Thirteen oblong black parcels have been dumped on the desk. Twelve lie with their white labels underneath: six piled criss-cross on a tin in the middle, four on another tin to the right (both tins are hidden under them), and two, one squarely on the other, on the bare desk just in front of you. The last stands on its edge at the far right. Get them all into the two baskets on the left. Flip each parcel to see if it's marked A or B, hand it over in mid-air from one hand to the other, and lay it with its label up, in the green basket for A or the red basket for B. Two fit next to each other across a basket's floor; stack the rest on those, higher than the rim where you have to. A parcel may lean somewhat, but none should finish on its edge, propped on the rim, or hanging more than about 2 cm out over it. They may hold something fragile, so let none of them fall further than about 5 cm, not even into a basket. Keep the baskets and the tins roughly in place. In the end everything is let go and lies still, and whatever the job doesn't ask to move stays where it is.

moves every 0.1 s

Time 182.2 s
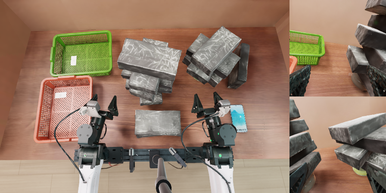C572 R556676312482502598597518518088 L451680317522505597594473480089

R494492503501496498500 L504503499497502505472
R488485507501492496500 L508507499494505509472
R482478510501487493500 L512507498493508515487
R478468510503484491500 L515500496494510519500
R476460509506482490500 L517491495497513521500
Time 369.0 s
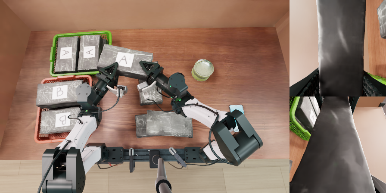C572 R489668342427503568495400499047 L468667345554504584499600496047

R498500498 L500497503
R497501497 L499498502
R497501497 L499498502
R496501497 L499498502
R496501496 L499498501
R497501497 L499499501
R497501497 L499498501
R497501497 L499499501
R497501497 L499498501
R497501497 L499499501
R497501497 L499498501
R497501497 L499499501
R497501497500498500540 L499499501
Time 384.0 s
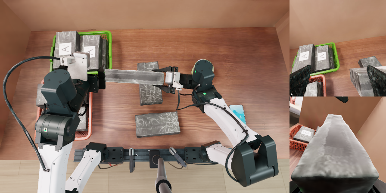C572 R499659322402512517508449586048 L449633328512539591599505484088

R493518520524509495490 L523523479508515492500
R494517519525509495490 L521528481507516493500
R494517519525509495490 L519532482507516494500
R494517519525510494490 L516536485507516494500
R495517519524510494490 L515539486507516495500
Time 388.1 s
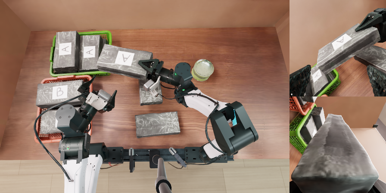C572 R487668341409503542496400499048 L459653319543518589571554455088

L501501500533514575500
L501508508528512557500
L501515516523511539500
L502525521516511524500
L503531523511511517500
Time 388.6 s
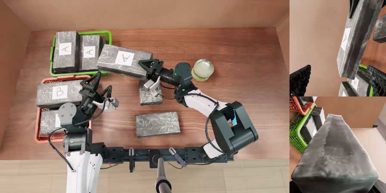C572 R487668341409503542496400499048 L458655325544510589521595479088

L505530521509511513500
L506528520508511511500
L506526518507510509500
L506525518506509508500
L508521518504508505500
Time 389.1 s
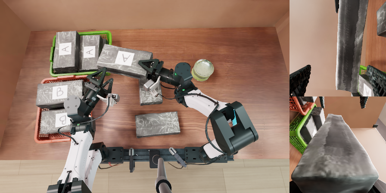C572 R487668341409503542496400499048 L459664335552503585507599493088

L511518519501506504500
L514511518500504502500
L516505518500503501500
L512498517
L508493518
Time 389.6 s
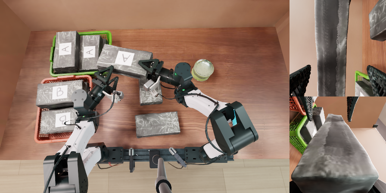C572 R487668341409503542496400499048 L464671340556506582505599490088

L507487518503499501500
L506486517503499501500
L506486516503499501500
L505486515503499501500
L506487515503499501500
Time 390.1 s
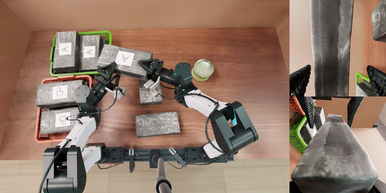C572 R487668341409503542496400499048 L466671344556506583505599489088

L506488515503499501500
L505488513503500500500
L503487511504500500460
L503487508504500500460
L503488508503500501460
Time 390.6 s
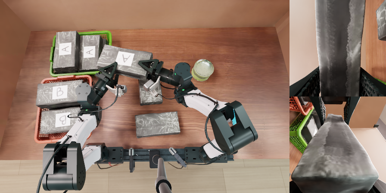C572 R487668342409504542496400499048 L467669346555504583504600492048

R501497499 L503494506501500500460
R501497499 L503494506500501500460
R501497499 L503495505500501500460
R500498498 L502495504501500500460
R499498497 L501496502
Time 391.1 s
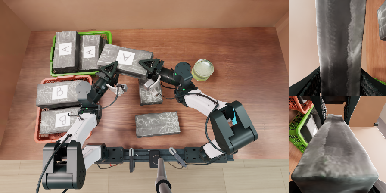C572 R488668342410503543496400500048 L468668347556504583504600492047

R499498497 L501496502
R499498497 L501496501
R498498497 L500496501
R498499496 L500497501
R498499496 L500497501
R498499496 L500497500
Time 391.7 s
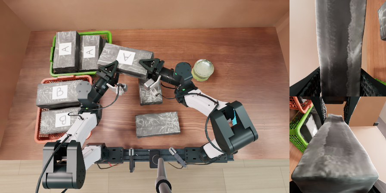C572 R488668343410503544496400500048 L468668347555504583503600493047

R498499496
R498500496
R498500497
R498500497
R498501497
R498500497
R498501497501499500540
R498501497501499500540
R500502499500500500531
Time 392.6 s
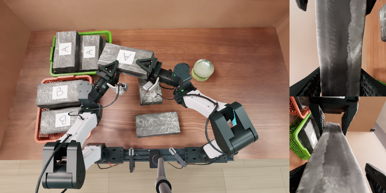C572 R485666339408501538497400495086 L468668347555504583505600492047

R508506510497505499500
R509507512496506499500
R508506511496505500500
R507505510497505500500
R512505506497504500500 L491500502
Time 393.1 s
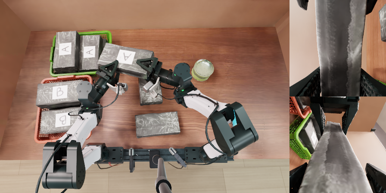C572 R486666340408502539496400495087 L468668347555504583505600492047

R516505501497503500500 L484500504
R521505495497502500500 L478498508500496501490
R523505489 L478498512499493501490
R523507486 L480497516497487502490
R522510483497498499500 L478496520497480502490
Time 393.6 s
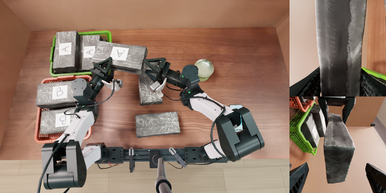C572 R495666339410502544496400496087 L460667351548507588505599490047

R522516478496498496500 L475494522498475502490
R522520475496498495500 L475491522499473502490
R524521471497498493500 L475493521499472501490
R525522470497498492500 L474495521498471501490
R525520468498497492500 L473500521497470500490
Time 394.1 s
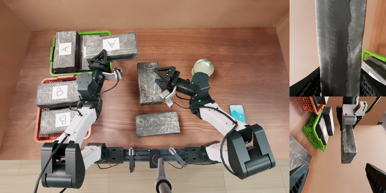C572 R506672330412511546489401504087 L452665360519510598506599489047

R524517468499497492500 L472505520496470499490
R524521468499497492500 L473507519496470498490
R523522469499497492500 L473507518496470498490
R520528471499497492500 L474507516497470498490
R517532473499497493500 L475508514497470498490
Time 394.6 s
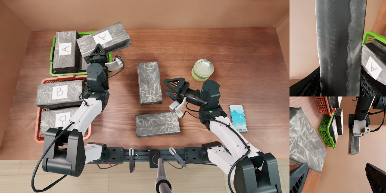C572 R516679320414522547479403508087 L443667368485515598509599486047

R513538477499496493500 L476510513497470497490
R511542480498496493500 L477511512497470497490
R507544484497497494500 L477511510498469496490
R505547486497497495500 L478511509499470496490
R503547488496497496500 L479511507500470496490
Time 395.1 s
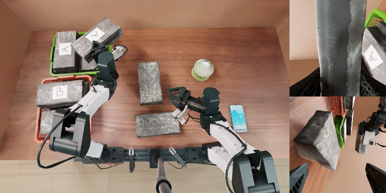C572 R520693316416529546471405508087 L435671374453520586516598485047

R502545489495498496500 L481512506500470497490
R501531490496498497500 L483512505500470497490
R501520491496498498500 L484512504501470496490
R500512493498498499500 L484510503503470496490
R500511493497499499500 L485509502505471496490
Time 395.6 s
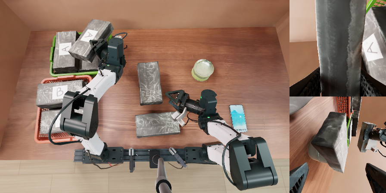C572 R521699315417532545469405509087 L428676377427527563522596484047

R501511493497499499500 L488507501506473497490
R501510493497499499500 L490506501508475497490
R500509494497499499500 L493504501510478498490
R500506496 L494504501511480498490
R500504497 L494504501511482499490
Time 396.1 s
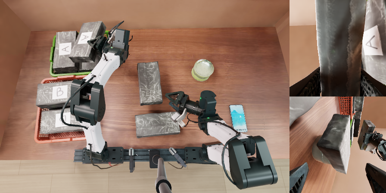C572 R521702314417534544468406511087 L424679377415531542528595486047

R500501498 L495504502512483499490
L494505503512485500490
L493507505512486501490
L491508506510489502490
L491509506509492503490
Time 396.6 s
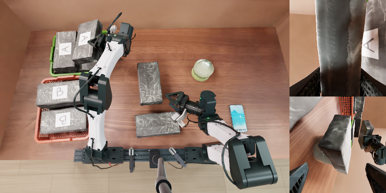C572 R521702313417534544468406512087 L424682378411533531534594496047

L490508504506494504490
L488508502503495505490
L488508503501496506490
L488509503500496506490
L490509500498497507490
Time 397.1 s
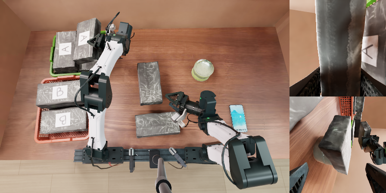C572 R521702313417534543468406512087 L422683380411533531535594503047

L491507499497497507490
L492505498497497507490
L492506497496497507490
L492505497497497507490
L492504497497497506490
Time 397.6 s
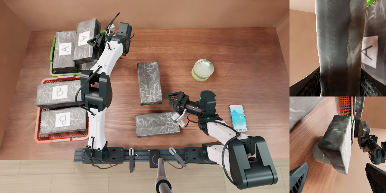C572 R521702313416534543468406512087 L422684380410531530533594502047

L493503497498498505490
L496501499499498504490
hold
hold
hold
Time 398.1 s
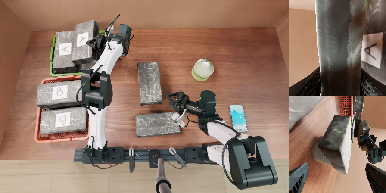C572 R521702313416534543468406512087 L420685380408528527529596500047

hold
hold
hold
hold
hold
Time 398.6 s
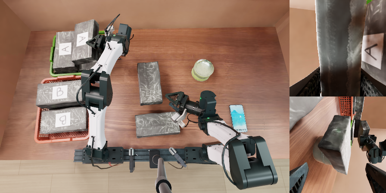C572 R521702313416534543468406512087 L420684380408528527529596501047

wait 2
R490504505 L503506499
R480507509500499500500 L506510497499499499490
R471514513 L505517497
R467514517497501500500 L506523500
R469509522498503500500 L506520501
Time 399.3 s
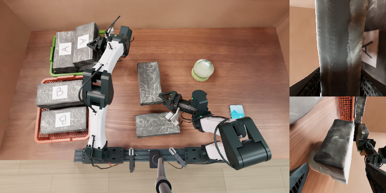C572 R512705315415533540468406509087 L420688379407528525529596501047

R472508522498504500500 L505517500
R475507520498504500500 L504512498500501498514
R477506518499504500500 L503511497498501496513
R482503515499503500500 L501510495497501492540
R486500513500503500500 L500507495497501489529
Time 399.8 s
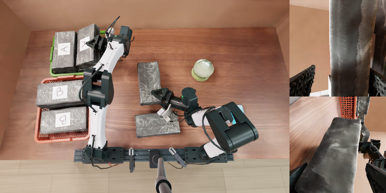C572 R504708320415534541468406511087 L420690380408530526532595504081

R489494511500503500460 L500507496498501484514
R490490509500502500460 L500504497500501481500
R490484509501502500460 L500502498502501478500
R493490507498504499460 L501499499504501477500
R495492505496504498460 L504496499504501478500
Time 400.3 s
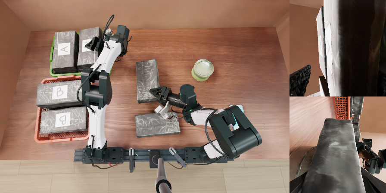C572 R501702322414531540469405508049 L420696379415547525548588501088

R494486506497504499460 L506496499504501479500
R494475506499503499460 L508497499503501483500
R494466507 L509495500503501486500
R493456510501504503490 L510491500504501490500
R490446514502505506490 L511489500504501492500
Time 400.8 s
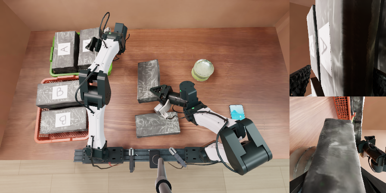C572 R502697321417539540466408518049 L422698379421557524559581502088

R486441521500509510490 L516484500503501494500
R483441525497512513490 L521480501503501494500
R483446528492515516490 L527472504504502495500
R484451528489516517490 L530473505503504495500
R486454526489516518490 L524473506503505495500
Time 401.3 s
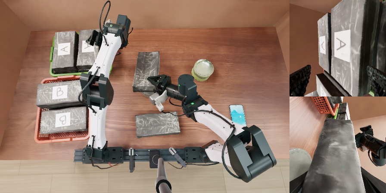C572 R498682329419532549482407531049 L428684379423557528561579505088

R486457524490515517490 L516474506502505495500
R488463521492513515490 L511479505501505495500
R488464520493513515490 L508479505502507495500
R489466520493512515490 L507478504502508494500
R488467520493512515490 L505472502503509494500
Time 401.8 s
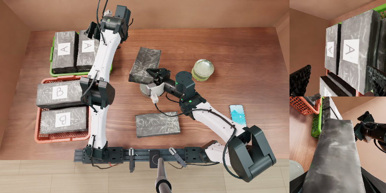C572 R495675334422527556502411545049 L430673382425557535563577509088

R489466520493512516490 L504458498507510492500
R489466519494512517490 L503447493510511491500
R490467518494512517490 L502449487509511491500
R490468517493512517490 L503459482507512491500
R490468517493512518490 L506470479506513491500
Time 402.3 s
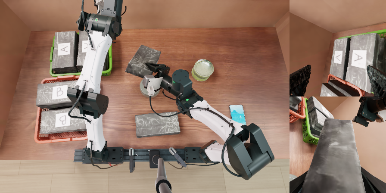C572 R493670338426522563523419554049 L431651382434553553570569519088

R490468516495512517490 L507480480503513492500
R491468515495512518490 L510482474504514491500
R492469515494512520490 L513483470506514490500
R493471514496511518490 L513488472505513491500
R493472513495511519490 L516489469506514490500
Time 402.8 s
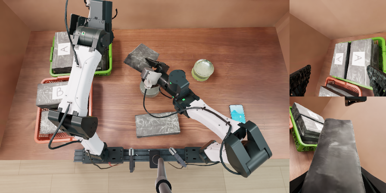C572 R491665341431516570543431558049 L432639372444550567578558522088

R493473512495512520490 L519495466506515490500
R493473511496511519490 L521501468504515491500
R494475510496510518490 L525501466505516490500
R495475509497510518490 L527505464506516489500
R495475508498509517490 L527508465506516490500
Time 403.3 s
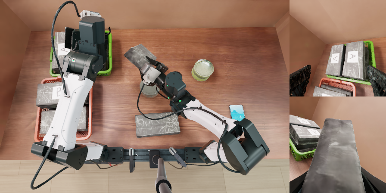C572 R490663342436511576560445558049 L436633358457545578586547520088

R496477507489507526490 L528510464506515489500
R496480506480505535490 L529513463506515488500
R495480505475504541490 L529516465505515488500
R494481504472503545490 L530518465506515488500
R494481504470503548490 L532520464506515488500
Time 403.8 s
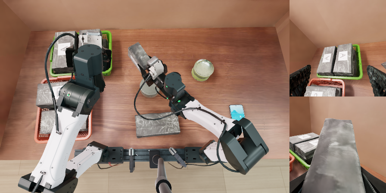C572 R490662343438509578577489563049 L443632343472537588593533516088

R494481503470503547490 L532522465505515489500
R494481503469503548490 L532523466505515488500
R494481503468503550490 L533525467506515488500
R494481503470502548490 L531526469505514489500
R493481503470502548490 L531527471504512489500
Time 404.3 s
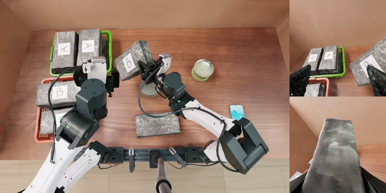C572 R490661343437507577568553551049 L454635329491528596599516505088

R493481503471502546490 L529527475503511490500
R493482503474502542490 L526527478503510491500
R493481503479502536490 L521525483502508494500
R493481502481502533490 L519523486501507495500
R494481503484502530490 L517521489500506496500
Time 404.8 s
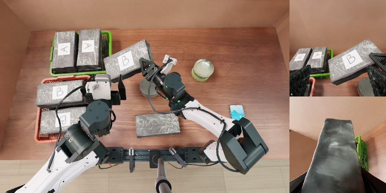C572 R490660343437505577538589526049 L462637320502519598600503497088

R494481503486502527490 L517522491499506498500
R494482503489502524490 L515521493499506499500
R494481503490502521490 L514520494499506499500
R494482503491502520490 L514520494499506499500
R494482503492502519490 L514520493499506499500
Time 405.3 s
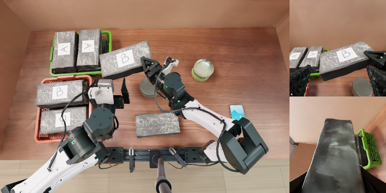C572 R490660343437504577516598509049 L465639318505517598600498495088

R494481503493502518490 L514520493499507500500
R494481503496502514490 L512519495499506501500
R493481502499502511490 L510518497498505502500
R493481502501502508490 L510518498498505503500
R493481503502502506490 L509517498498505503500
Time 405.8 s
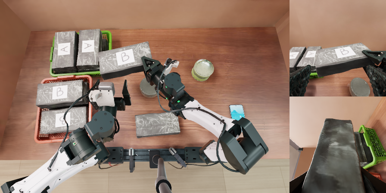C572 R490660343437503578507600501049 L466639316506515599600496494088

R494481503503502505490 L510518498497506503500
R494481503503501505490 L510518499497506503500
R495484503503501504490 L509513499498506502500
R497489502502501503490 L508508499499505501500
R499495501 L505503499499504501500
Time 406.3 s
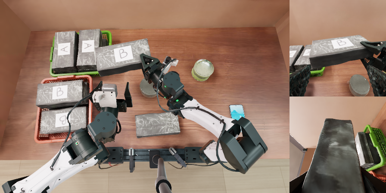C572 R489655344438499579502600503049 L468643316509517598600497491088

L503501499
hold
hold
hold
hold
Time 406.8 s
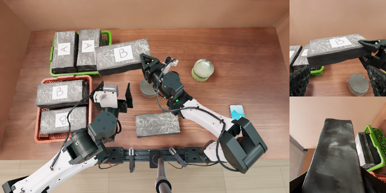C572 R489655344438499579502600503049 L469644316511518598599498489088

hold
hold
hold
L500499500499495476500
L500499500497491453500
L500499500495488434500
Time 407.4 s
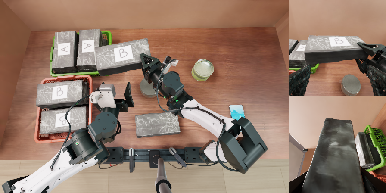C572 R489655344438499579502600503049 L469644316511517598597476493088

L499499501494486424500
L499499501494485419500
L499499501494485417500
L503505508498485434500
L507511516501485452500
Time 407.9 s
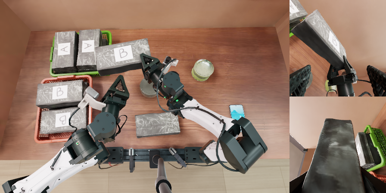C572 R489655344438499579502600503049 L470642317509512599540409508088

L510524524502484468500
L510532528502482477500
L508534529503481480500
L505533528504480481500
L501529528504481484500
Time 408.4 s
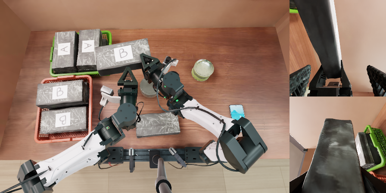C572 R489655344438499579502600503049 L478651329495505600506400505088

L497528529503483487500
L489518528502487491500
L487514526500491496500
L489507521500495498500
L493503519501498498500
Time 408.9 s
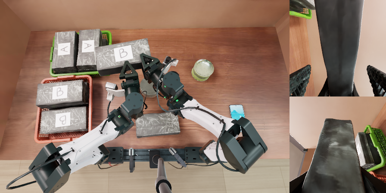C572 R489655344438499579502600503049 L475658339482504598498400504088

L496499517
L497498516
L498496515
L499494515
L500492512
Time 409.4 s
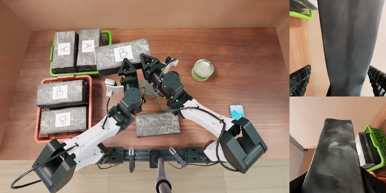C572 R489655344438499579502600503049 L474660343482505598498400505088

L500490512502499498500
L499490513502499498500
L498490513502499498500
L498491511502499498460
L499491508502499498460
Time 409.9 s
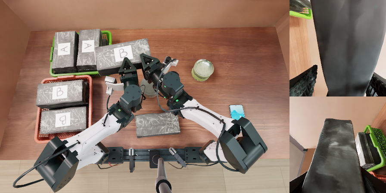C572 R489655344438499579503600503049 L474659345481505598497400505059

L499490507502499498460
R500497500 L499497505501500499460
R500497500 L499497505501500499460
R500497499 L499497505501500499460
R500497499 L499497505501499499460
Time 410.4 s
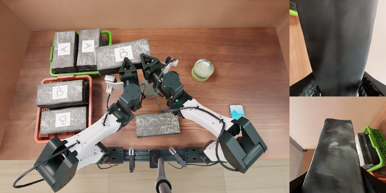C572 R489656344439499579503600503049 L474658346482504598497400504048

R500498499 L499497504
R499498499 L498497503
R498498498 L497498502
R497498497 L497498501
R497498497 L497498501
